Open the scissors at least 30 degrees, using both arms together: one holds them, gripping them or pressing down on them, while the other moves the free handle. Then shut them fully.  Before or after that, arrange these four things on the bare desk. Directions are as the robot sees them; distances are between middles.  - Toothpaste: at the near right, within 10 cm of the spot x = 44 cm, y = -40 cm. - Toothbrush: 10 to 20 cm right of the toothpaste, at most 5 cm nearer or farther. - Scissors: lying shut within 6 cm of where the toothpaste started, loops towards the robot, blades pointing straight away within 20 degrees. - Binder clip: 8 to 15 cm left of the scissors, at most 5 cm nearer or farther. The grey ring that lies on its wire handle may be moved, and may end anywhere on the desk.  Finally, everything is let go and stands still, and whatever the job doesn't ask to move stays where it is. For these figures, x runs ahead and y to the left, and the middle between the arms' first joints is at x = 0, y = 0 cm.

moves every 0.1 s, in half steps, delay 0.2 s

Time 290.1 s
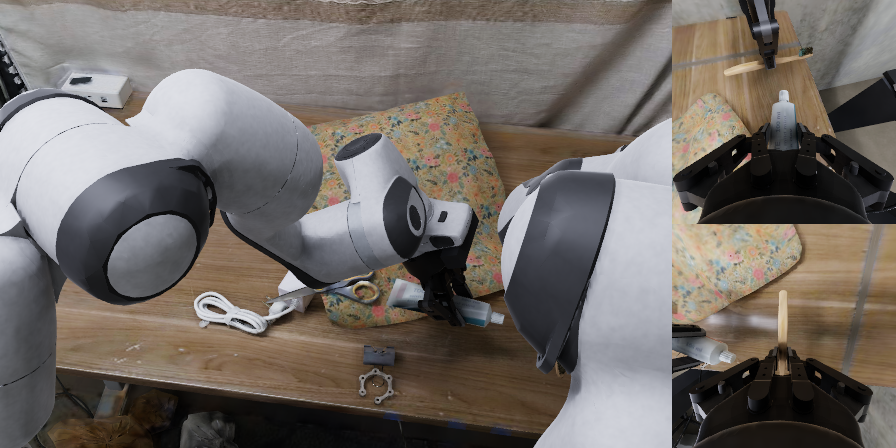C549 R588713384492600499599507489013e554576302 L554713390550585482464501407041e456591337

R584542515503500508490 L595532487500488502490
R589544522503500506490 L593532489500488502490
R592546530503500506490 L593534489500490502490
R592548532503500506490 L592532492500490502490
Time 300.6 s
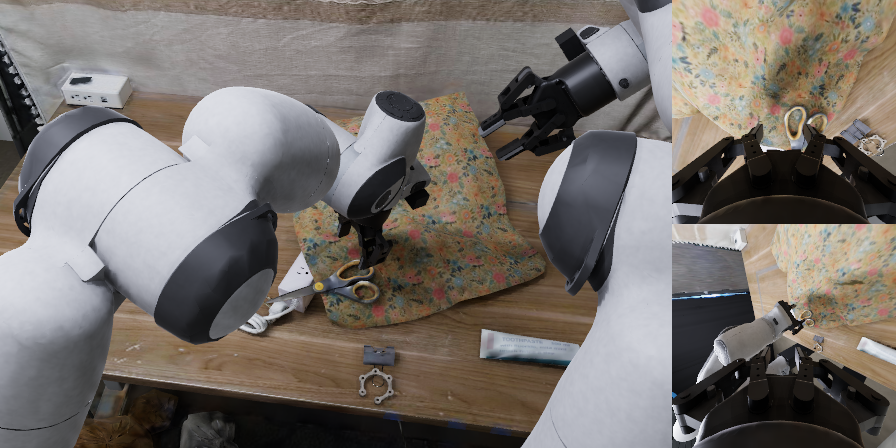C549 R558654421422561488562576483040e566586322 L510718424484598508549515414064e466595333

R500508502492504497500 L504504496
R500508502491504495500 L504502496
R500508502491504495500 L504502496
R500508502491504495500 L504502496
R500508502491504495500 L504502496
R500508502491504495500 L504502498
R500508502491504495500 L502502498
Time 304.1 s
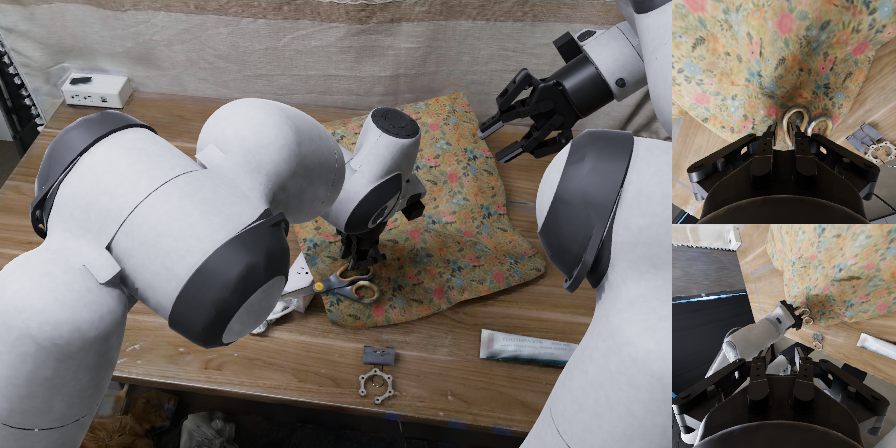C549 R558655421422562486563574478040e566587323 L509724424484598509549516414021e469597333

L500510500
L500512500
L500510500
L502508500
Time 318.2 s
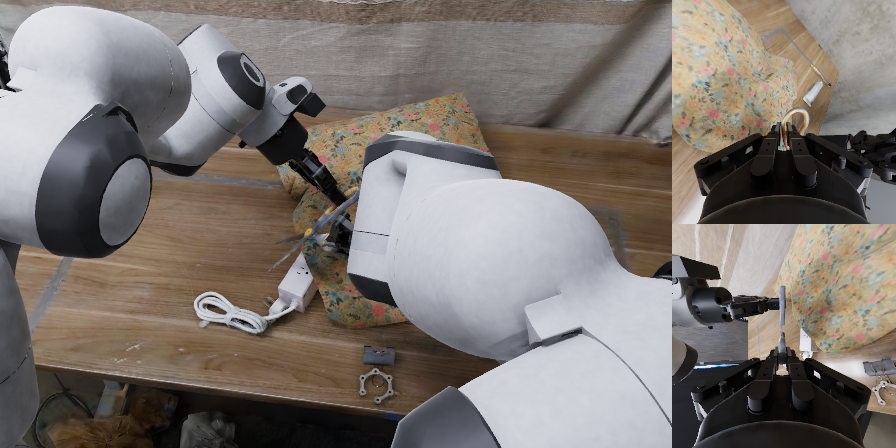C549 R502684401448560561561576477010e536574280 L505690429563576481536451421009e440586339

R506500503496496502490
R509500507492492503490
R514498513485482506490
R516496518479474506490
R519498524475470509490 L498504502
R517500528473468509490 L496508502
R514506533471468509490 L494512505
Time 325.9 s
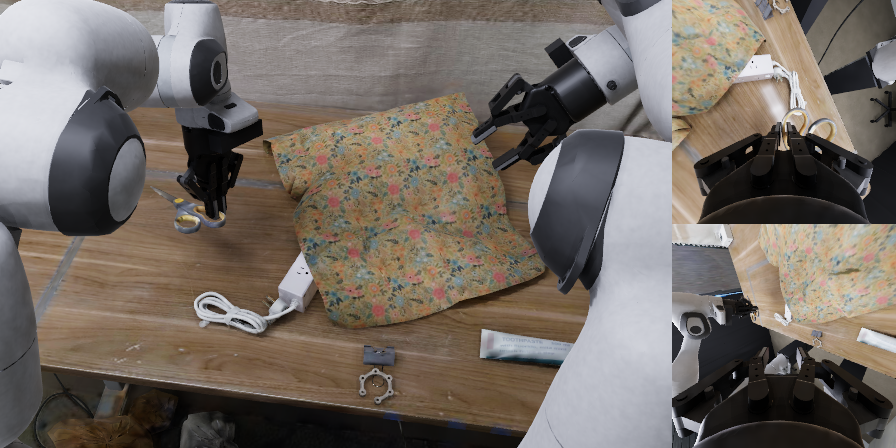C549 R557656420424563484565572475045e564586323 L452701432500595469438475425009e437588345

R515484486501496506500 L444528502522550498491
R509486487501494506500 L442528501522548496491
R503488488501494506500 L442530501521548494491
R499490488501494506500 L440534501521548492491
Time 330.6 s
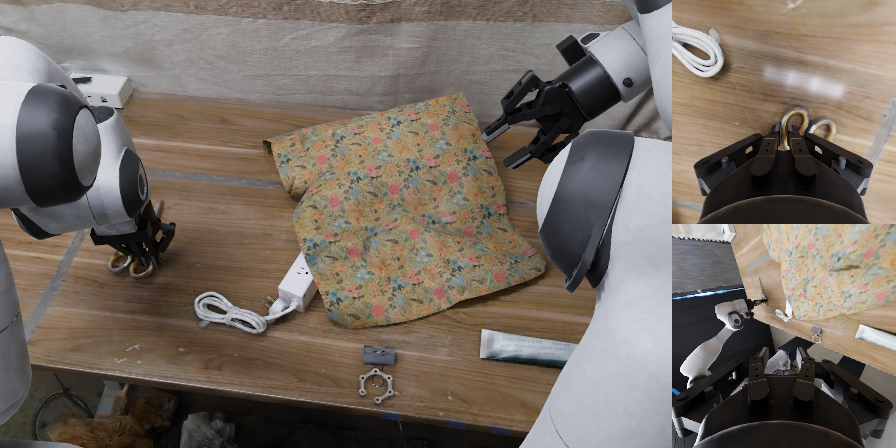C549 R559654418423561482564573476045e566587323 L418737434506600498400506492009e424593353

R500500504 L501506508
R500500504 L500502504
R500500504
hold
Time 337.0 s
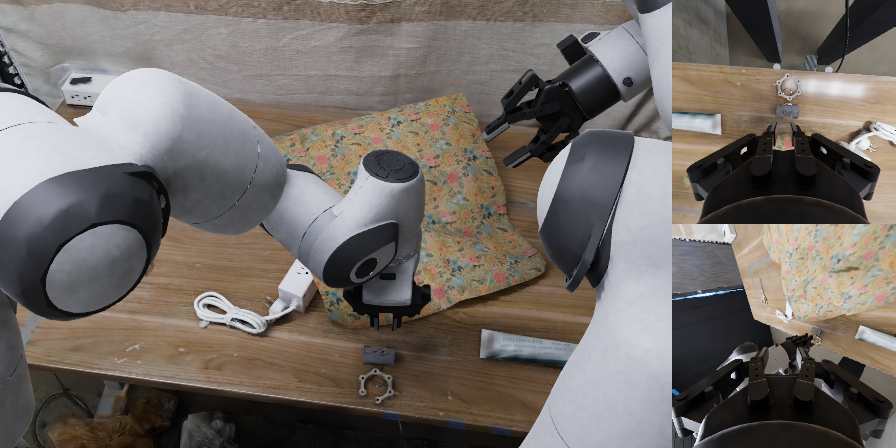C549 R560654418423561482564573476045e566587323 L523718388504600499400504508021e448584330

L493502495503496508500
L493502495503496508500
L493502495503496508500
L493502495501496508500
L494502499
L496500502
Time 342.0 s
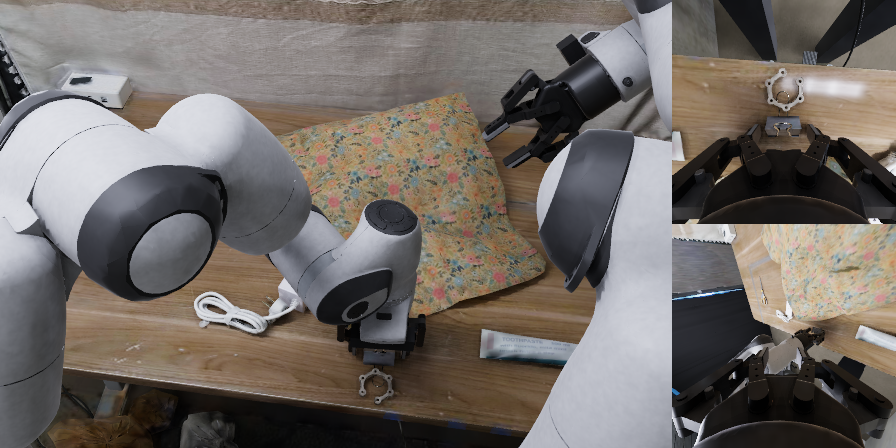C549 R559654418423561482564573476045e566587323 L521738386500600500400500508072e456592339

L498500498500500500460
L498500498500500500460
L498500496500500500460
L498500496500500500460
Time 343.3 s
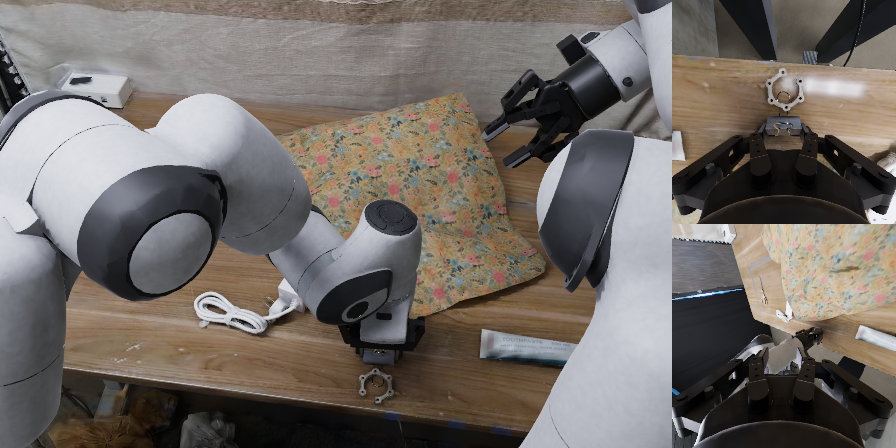C549 R560654418423561482564573476045e566587323 L521738386500600501400500509048e457592337

L493458491548500497490
L491458493550500494490
L491458495548500495490
L493460507544498495490
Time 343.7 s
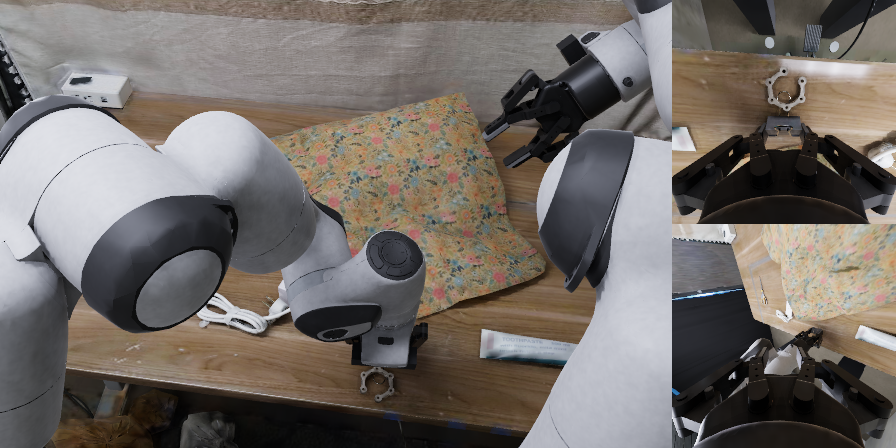C549 R560654418423561482564573476045e566587323 L521735387502596527400500510048e461590329

L498462516540498495490
L503464540534498496490
L507472558530498497490
L509478576520498500490
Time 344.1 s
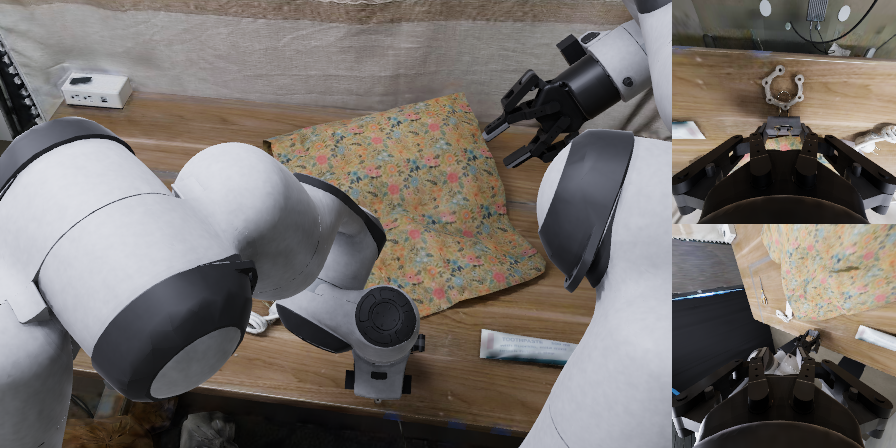C549 R560654418423561482564573476045e566587323 L520730386505588546400500510048e465588319

L512482587514498500490
L514474585508498501490
L513462577
L505446564
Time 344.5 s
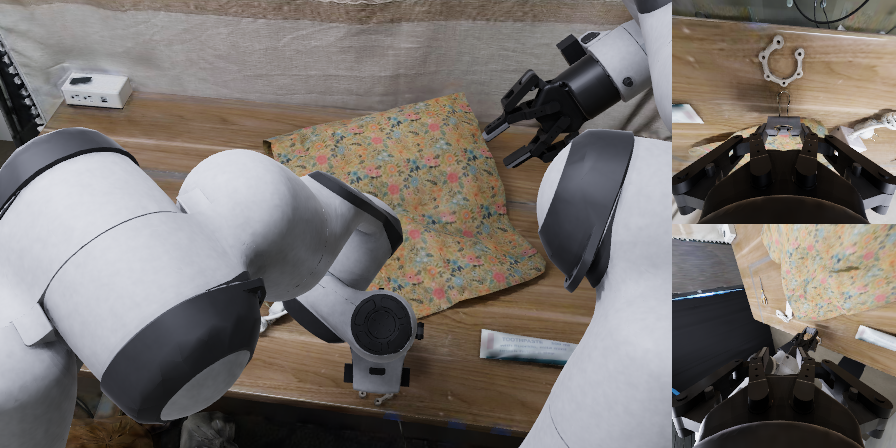C549 R560654418423561482564573476045e566587323 L520727394505585553400501509048e466589317

L498430553498500502490
L479412543494498503490
L460396539490496501490
L436400538488496501490
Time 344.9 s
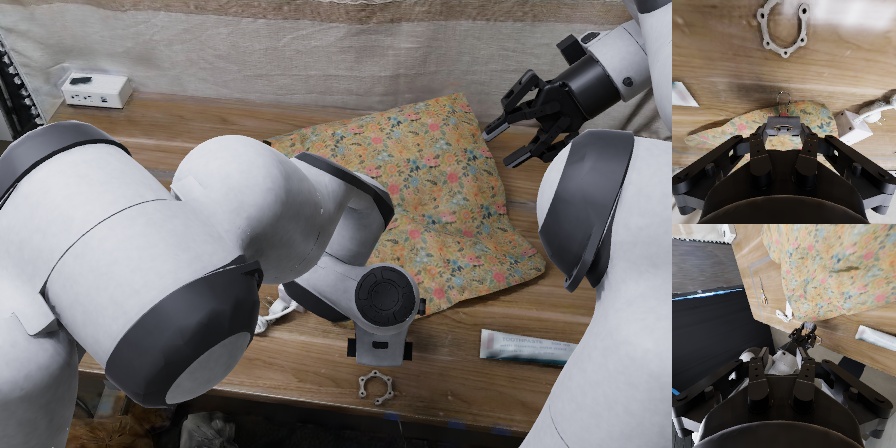C549 R560654418423561482564573476045e566587323 L521722401505585553400501508048e462587319

L415414534486496502490
L401442533486496502490
L397466532486496502490
L399486532486496504490
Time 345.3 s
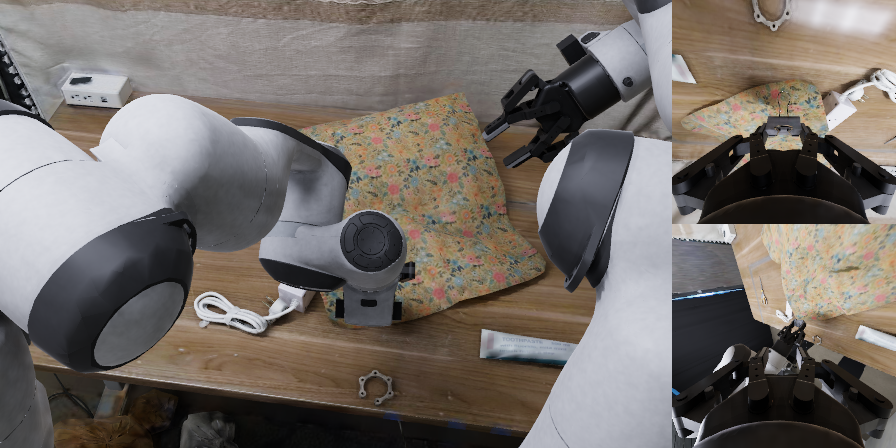C549 R560654418423561482564573476045e566587323 L515711407505587550400502506048e453583321

L405496533486498502490
L412498536486498502490
L412498538486498500490
L412496540488500499490
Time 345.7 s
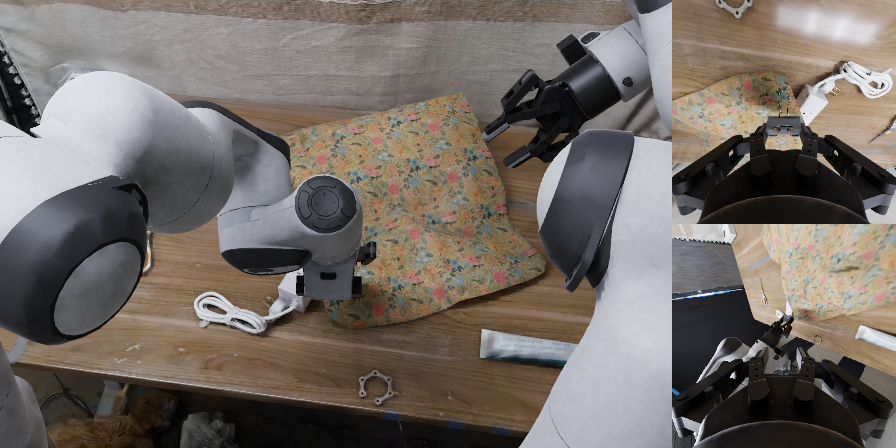C549 R560654418423561482564573476045e566587323 L500710413502589545400501503048e445580322

L412494540488500499490
L412494538490500499490
L412494538490500497490
L414494538490500497490
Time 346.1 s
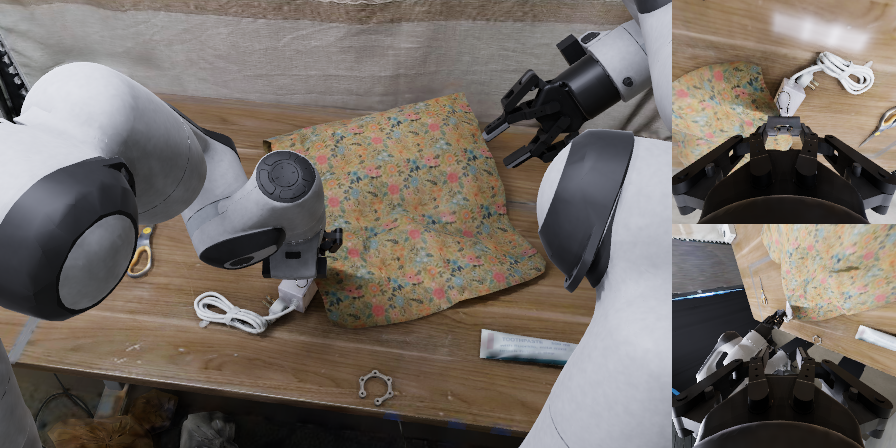C549 R560654418423561482564573476045e566587323 L486712420501592539400500501048e442580325

L414496538488500497490
L414496538488500499490
L414498538488500499490
L414500540488500499490
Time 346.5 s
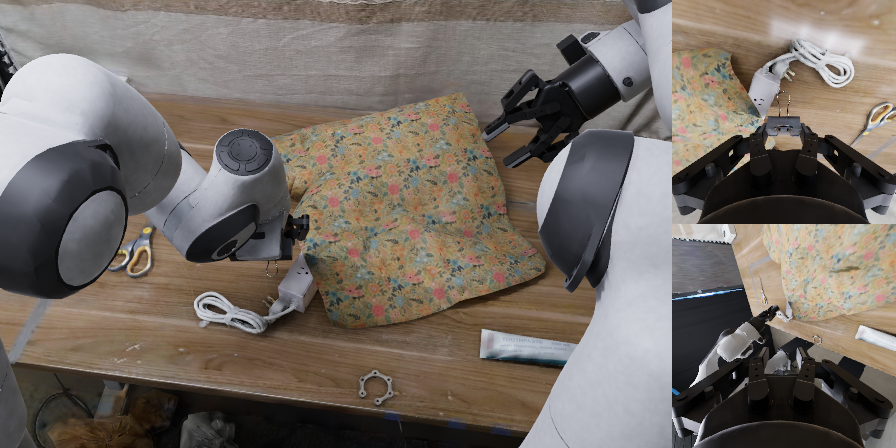C549 R560654418423561482564573476045e566587323 L473712426501594535400502499048e439580328

L414500544488500499490
L415502548488500501490
L417506550486500502490
L419510551486500500490
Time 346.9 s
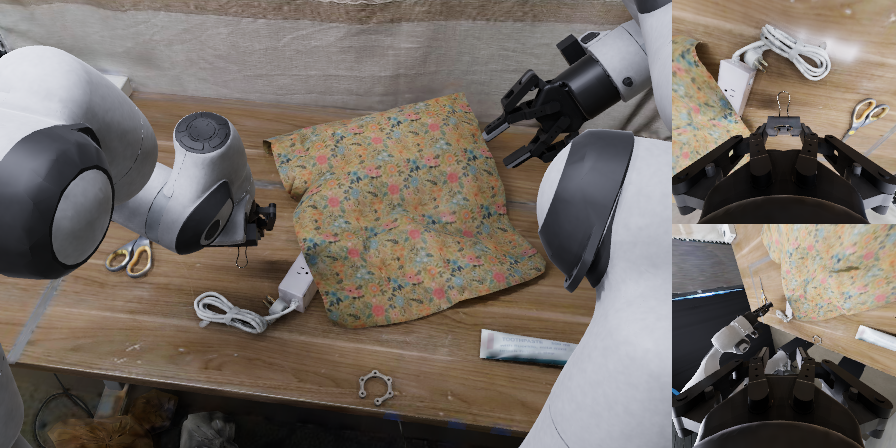C549 R560654418423561482564573476045e566587323 L459713431501595530400502497048e435581331

L419514551486500500490
L419516551486500500490
L419518551486500500490
L421518549486500498490
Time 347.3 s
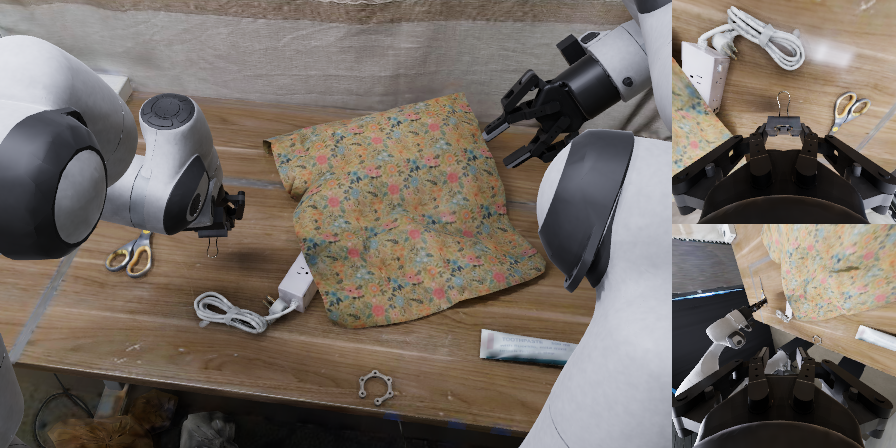C549 R560654418423561482564573476045e566587323 L446714437499597525400501495048e433582334

L421518549488500497490
L421518549487500495490
L421520547487500495490
L421520547485502496490
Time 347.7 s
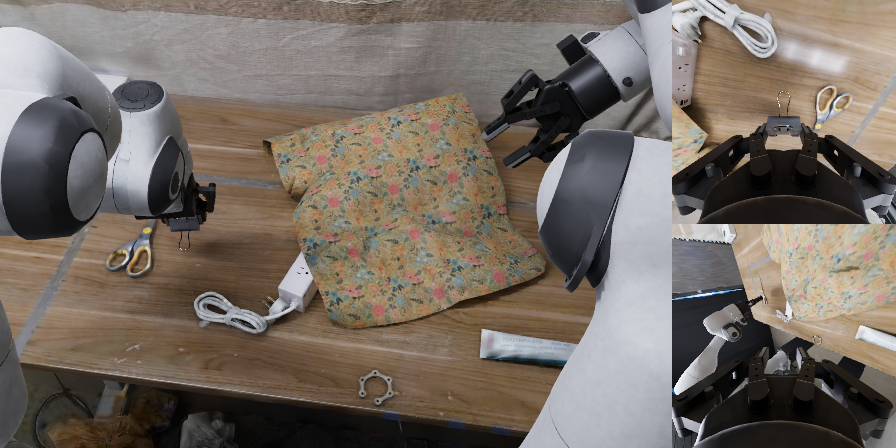C549 R560654418423561482564573476045e566587323 L432716443498598521400500493048e431585340

L423522545485502496490
L423522545487502493490
L423524545487500493490
L423524545487500493490
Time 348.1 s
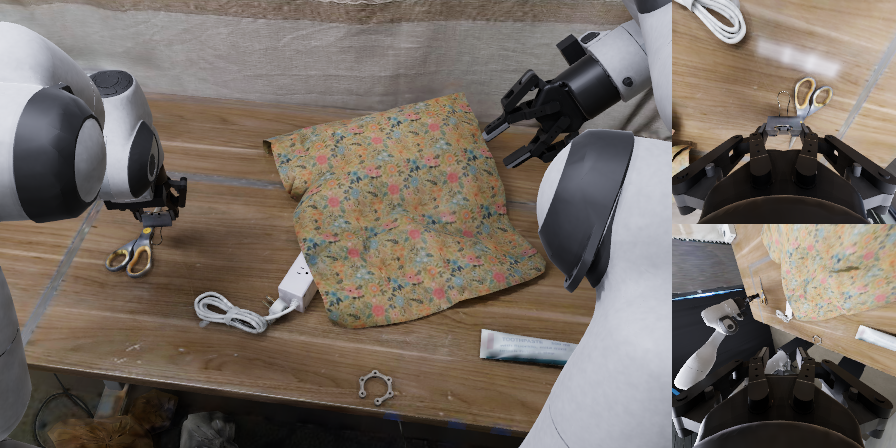C549 R560654418423561482564573476045e566587323 L419719447497599515400498491048e428588346

L422526543487500491490
L424526543487502491490
L424526543489502491490
L424526543489502491490
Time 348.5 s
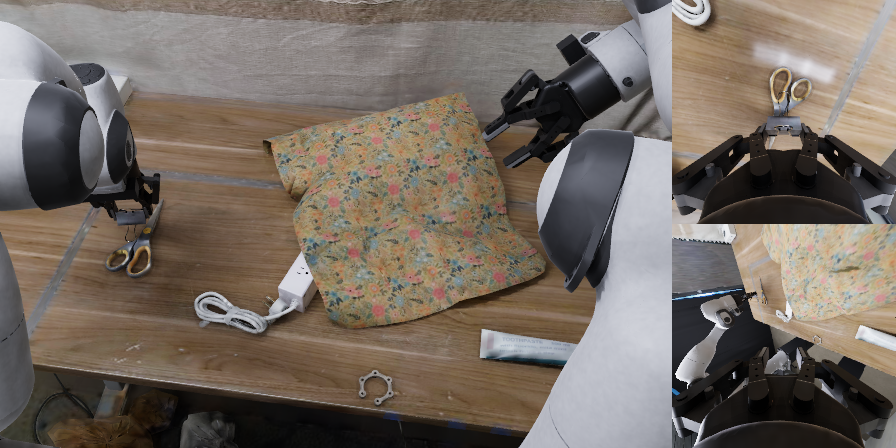C549 R560654418423561482564573476045e566587323 L407722451496599510401497489048e425592351

L424526543489502491490
L430526542489502489490
L438526541491502489490
L454528537493502489490
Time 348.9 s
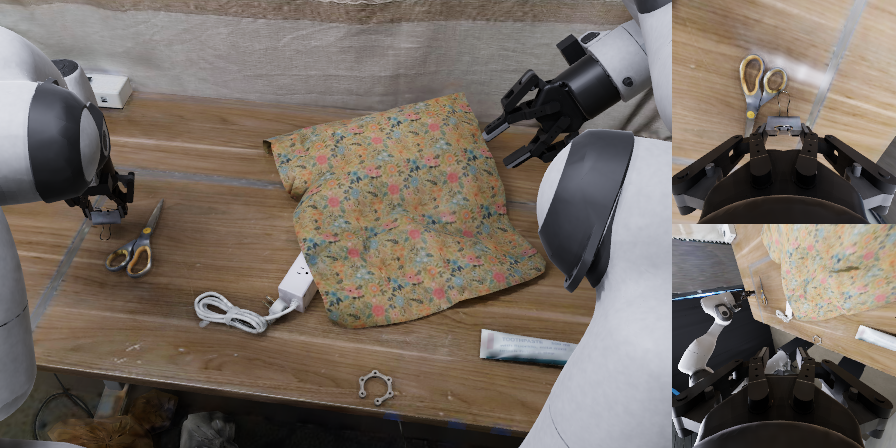C549 R560654418423561482564573476045e566587323 L392726455495600504401496487048e420598358

L465530532493502489490
L481528526495504489490
L493524523497504488490e466530520
L498520520499504488490e465524514
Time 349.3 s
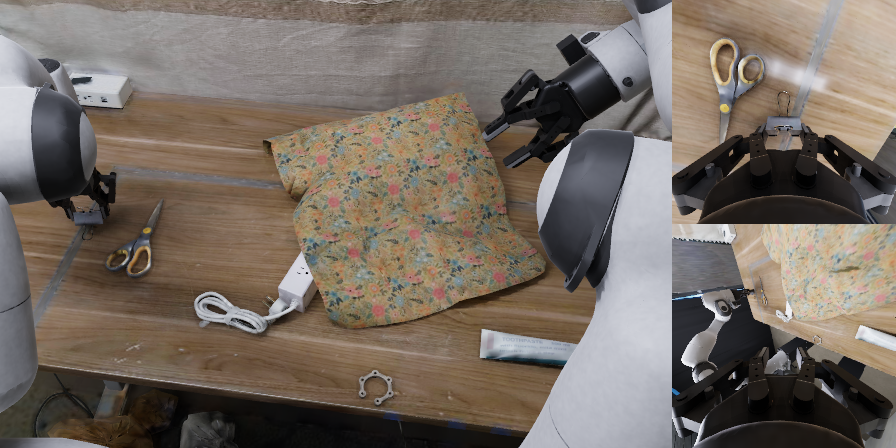C549 R560654418423561482564573476045e566587323 L384731457495600500401495486048e417603363

L500516516499504488490
L496512515499504492490
L495510513499506494490
L497510512499506494490
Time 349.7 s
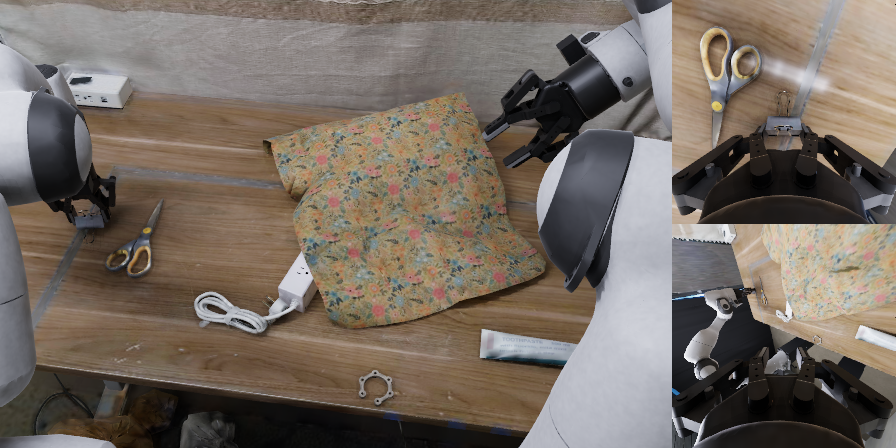C549 R560654418423561482564573476045e566587323 L383735458498600500401498485048e415606365

L500510514501506494490
L500510514501506494490
L498510514501506494490
L498510514501506494490
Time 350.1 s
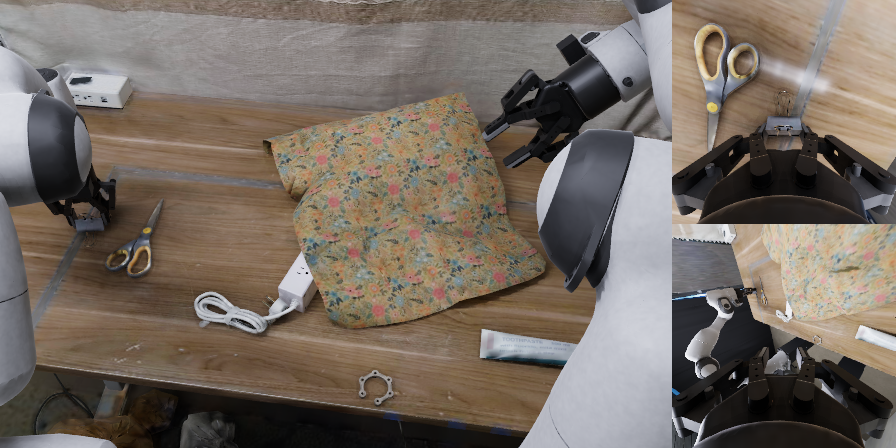C549 R560654418423561482564573476045e566587323 L383737458498600499401498485048e414607366

L498510514501506494490e470512505
L498506514501506494490e472510503
L498506514501504494490
L499506512501502494490
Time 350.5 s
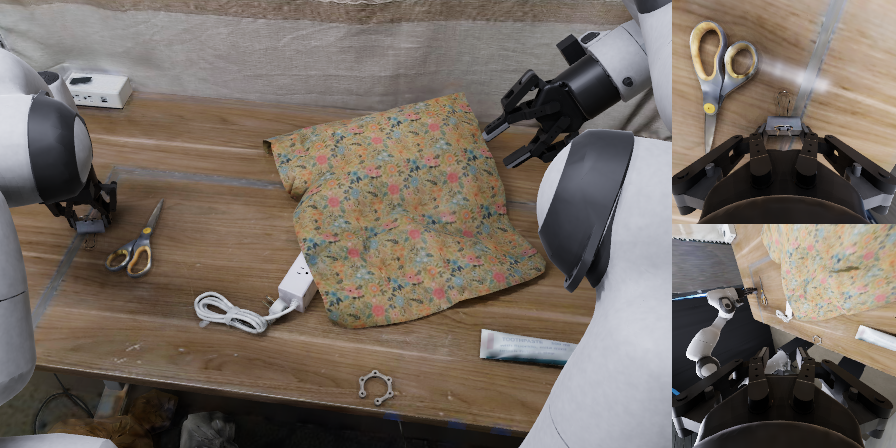C549 R560654418423561482564573476045e566587323 L383738459498600499401498487048e413608366

L499506512
L499506512
L499506512
L499506512
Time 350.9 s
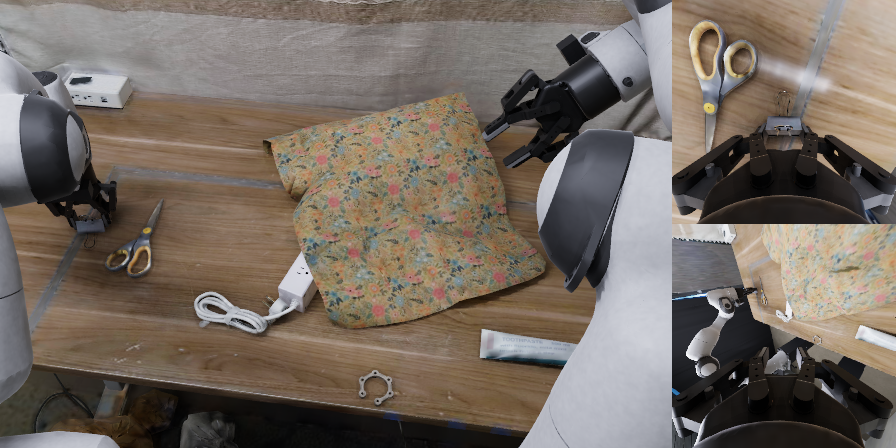C549 R560654418423561482564573476045e566587323 L383738459498600499401498486048e412608366

L499506512
L499506510
L499506506
L498506502
L500504500
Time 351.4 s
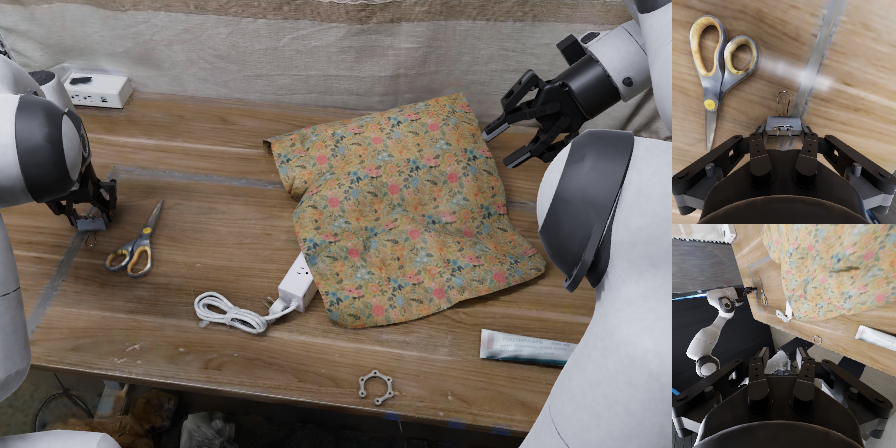C549 R560654418423561482564573476045e566587323 L383738460500600500401500486048e411609366

L500504498
L500504498
L500504498498504500532
L500504498498504500532
L500504498498504500532
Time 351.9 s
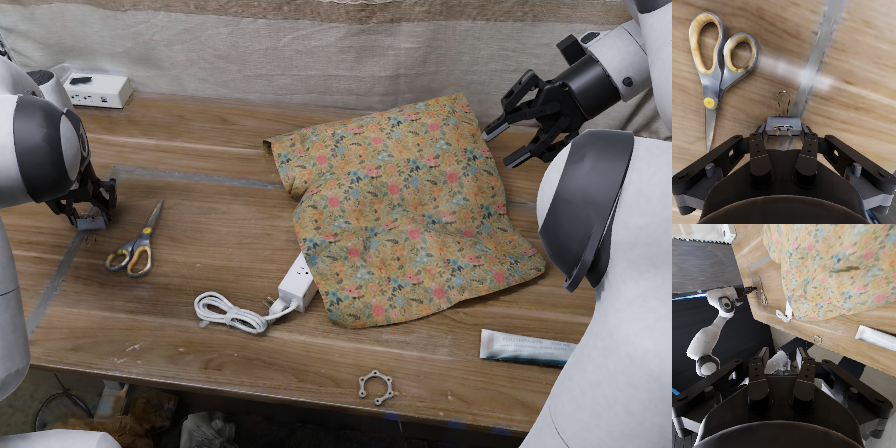C549 R560654418423561482564573476045e566587323 L383738460500600500401500486048e411609366

L500504498498504500526
L500480500500504500515
L500458502
L500418500
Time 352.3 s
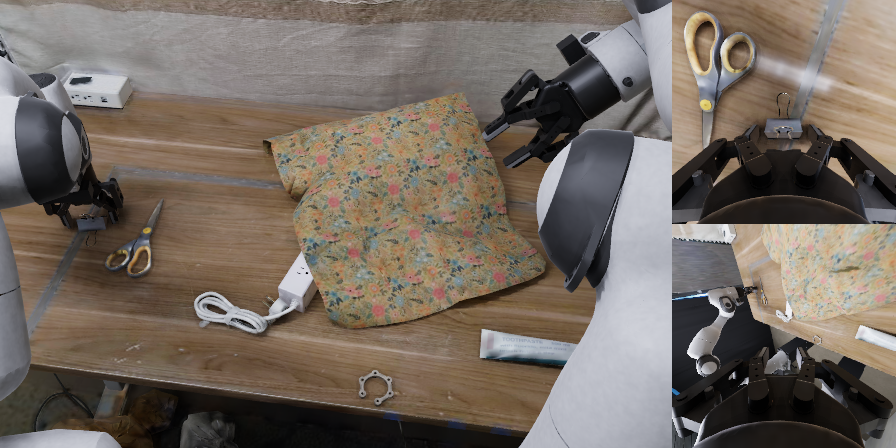C549 R560654418423561482564573476045e566587323 L383739460500600500401500486079e410609367

L502384496
L503358490
L502342484
L502360480
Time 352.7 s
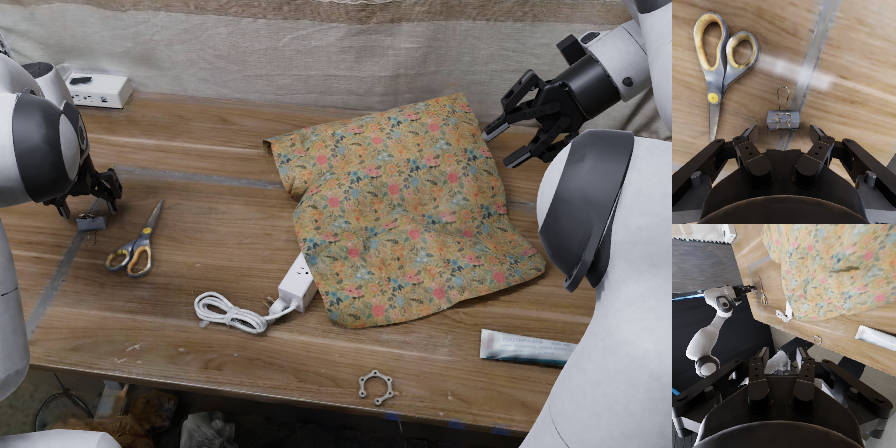C549 R560654418423561482564573476045e566587323 L383730463500600501401500487080e411606364

L503386475
L503430475
L505464475e499474474
L505484475e498484482
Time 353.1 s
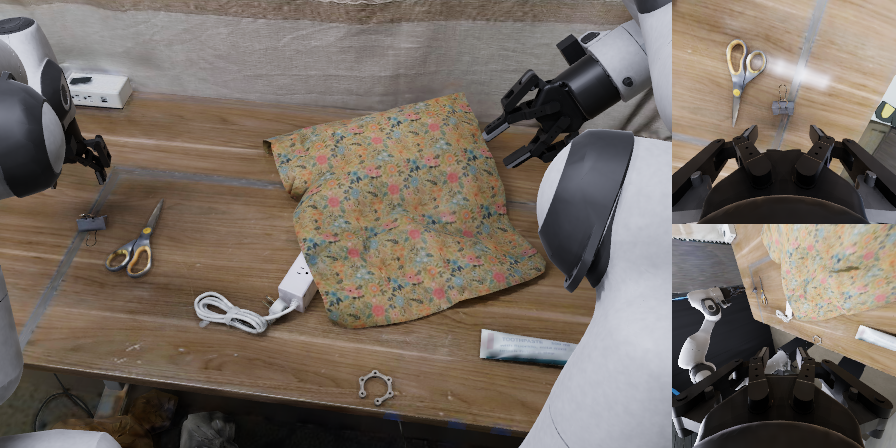C549 R560654418423561482564573476045e566587323 L383714463500600501401500488080e411600359

L507490477
L507490477
L508488479
L508488479
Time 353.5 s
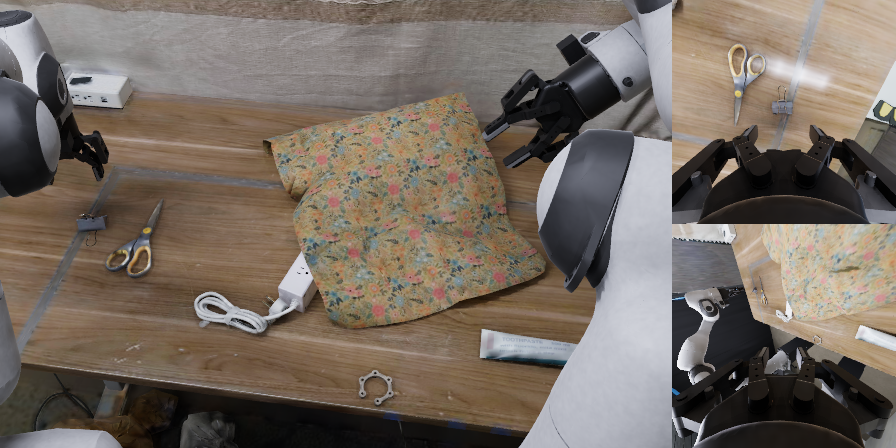C549 R560654418423561482564573476045e566587323 L382712463499600501401499489080e411598358

L508486481
L508486481
L508486481
L508486481
L508486481
L506486481
L506486483
L505488487
L503490490
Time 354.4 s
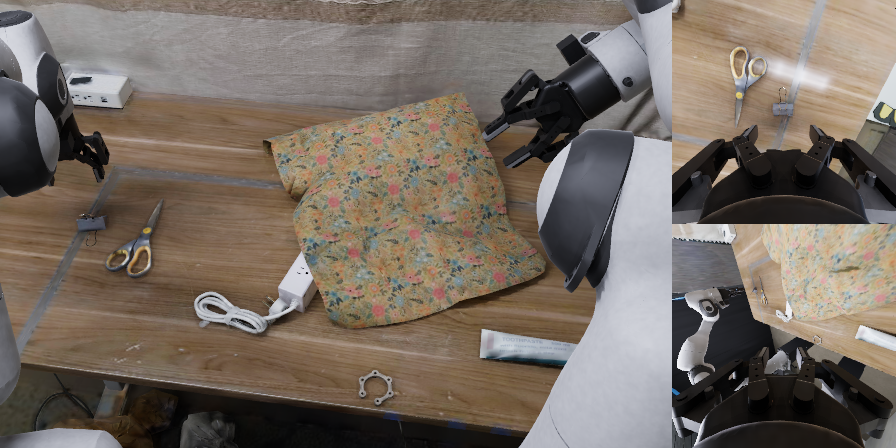C549 R560654418423561482564573476045e566587323 L383712461500600500401500488080e411598357

L501494492
L501496492
L501496494
L501496494
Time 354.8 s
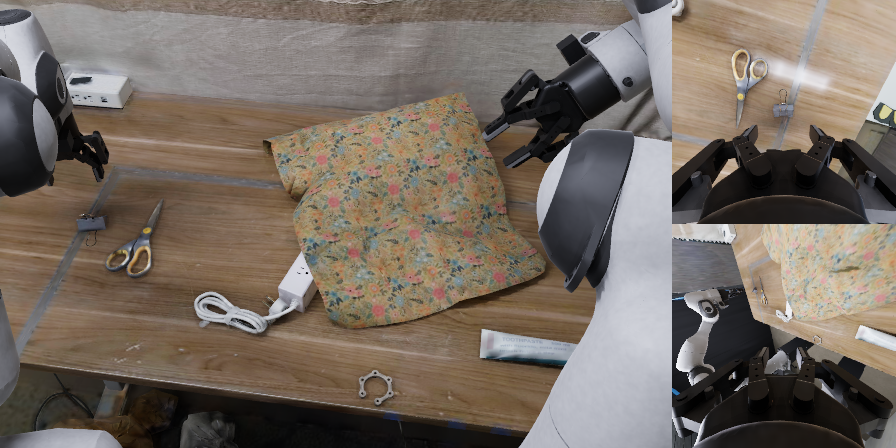C549 R560654418423561482564573476045e566587323 L383711461500600500401500488080e411597357

L502494496
L502494496
L502494496
L502494496
L502494496
L501494494
L501496494
L500498496
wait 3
